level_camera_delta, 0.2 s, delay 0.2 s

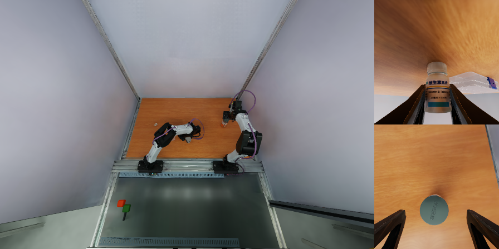R 368 812 556, 8 86 50, 99 0 -15, 76. L -71 929 429, -52 81 29, -50 -1 -87, 27. Camera 967, 0 86 50, 100 0 0

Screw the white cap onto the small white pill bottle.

R500502500499499500501 L501453500509501487473
